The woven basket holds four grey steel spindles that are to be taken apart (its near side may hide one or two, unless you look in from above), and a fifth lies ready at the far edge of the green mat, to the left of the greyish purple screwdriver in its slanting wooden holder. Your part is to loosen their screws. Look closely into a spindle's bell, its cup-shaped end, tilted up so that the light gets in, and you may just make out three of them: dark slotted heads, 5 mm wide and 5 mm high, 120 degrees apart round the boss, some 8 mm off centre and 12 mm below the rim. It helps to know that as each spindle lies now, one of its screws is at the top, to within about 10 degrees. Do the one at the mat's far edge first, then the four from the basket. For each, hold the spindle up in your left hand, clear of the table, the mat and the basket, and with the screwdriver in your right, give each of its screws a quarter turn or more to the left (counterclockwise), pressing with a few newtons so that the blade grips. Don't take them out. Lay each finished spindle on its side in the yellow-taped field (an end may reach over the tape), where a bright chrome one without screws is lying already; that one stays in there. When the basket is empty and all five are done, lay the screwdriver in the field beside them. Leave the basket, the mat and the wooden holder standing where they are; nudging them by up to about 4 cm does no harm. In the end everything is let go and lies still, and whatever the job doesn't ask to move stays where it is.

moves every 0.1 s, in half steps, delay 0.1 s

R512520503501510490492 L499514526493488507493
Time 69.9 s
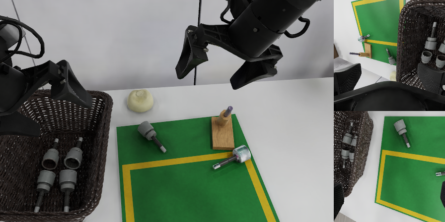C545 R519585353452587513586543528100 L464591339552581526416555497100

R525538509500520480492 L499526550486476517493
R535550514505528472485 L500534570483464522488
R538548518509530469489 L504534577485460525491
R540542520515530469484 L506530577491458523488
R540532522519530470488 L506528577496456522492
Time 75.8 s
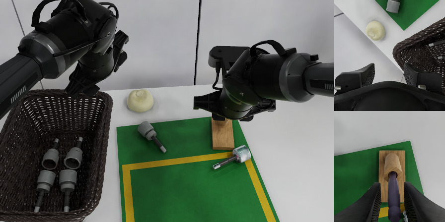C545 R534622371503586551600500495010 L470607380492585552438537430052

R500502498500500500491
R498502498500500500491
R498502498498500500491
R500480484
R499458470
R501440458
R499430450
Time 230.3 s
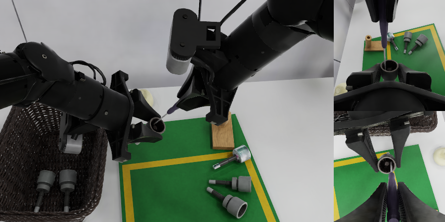C545 R508587343448583521508481598010 L498606346565571528508529405030

R509484493 L492508503
R511484493 L494508503
R509484493 L494508503
R509486493 L494508503
R507490495 L492510501
R504492496 L492512503
R502494498 L492512503
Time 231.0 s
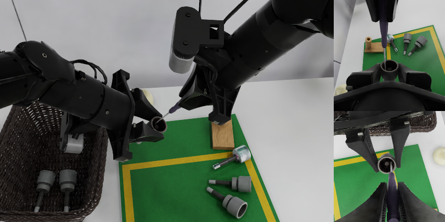C545 R509586342448583521509480598010 L499605345566570528508530405030

R502494500 L492512503
R502494500 L494512503
R500494500 L494510503
R500496500 L494510501
R500496500 L494510501
L496506502
R499506506
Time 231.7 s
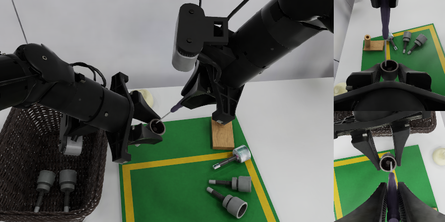C545 R510584341448582521508480598010 L498607345565571527509528405030

R497508506 L502494500
R497506506 L502494500
R497506506 L502494500
R499506506 L502494500
R499504506 L502494500
R498502504 L502496500
L500496502
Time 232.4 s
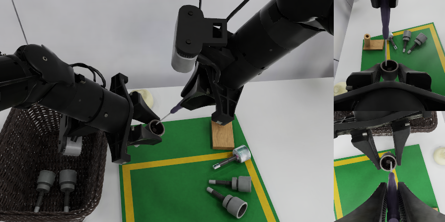C545 R510585341448583521508481598010 L498607346565571527508529405030

L500496502
R506490497
R513482491 L502496500
R509486487475540511491
R508488483447580522491
R506492481426610532491
R506498479418620533491
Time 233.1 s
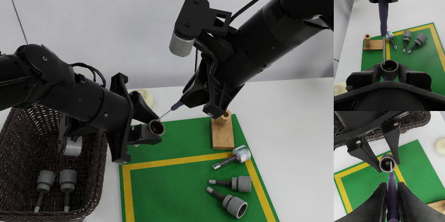C545 R510583341447582522542503591010 L498607346565571527509529405030

R504502480416622535491
R500502482416622535491
R500502486416622535491
R499502490416622535491
R499502492418622533491
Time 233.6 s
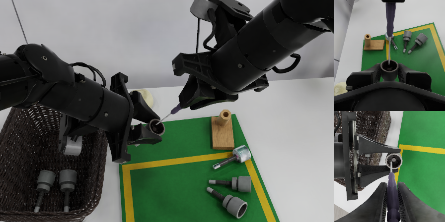C545 R510584339447582520585552511010 L498607346565571527509529405030

R499502494418622533491
R498502496418622535491
R498504498418622535491
R500504498443584522491
R500504496469544511491
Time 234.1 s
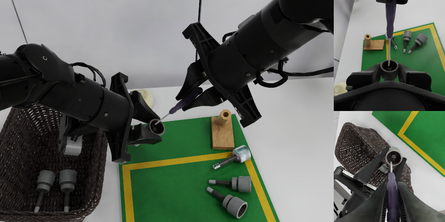C545 R509584338446581522542548423010 L498607346565571527509529405030

R501504494490514503491
R501504494
R500504496
R501504494
R503504494
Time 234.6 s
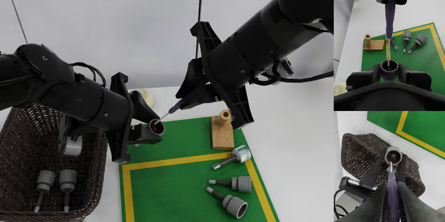C545 R509584338446581522536546419010 L498607346565571527509529405030

R502504496
R502504498
hold
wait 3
R498504498
R494508495
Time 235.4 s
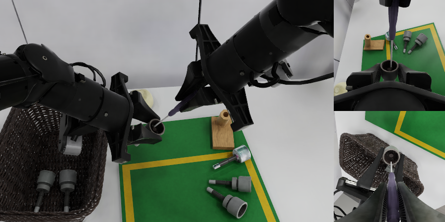C545 R509585338446581521536545419010 L498607346565571527509529405030

R492510497
R490510501
R492508501
R492510503
R494510503
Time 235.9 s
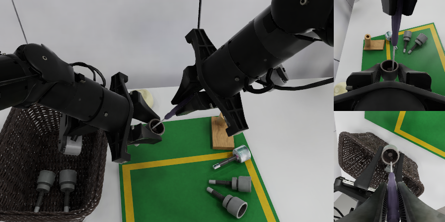C545 R507586337446581522536546419010 L498607346565571527509529405030

R494510501
R496510502
R496510502
R496510502
R498510500
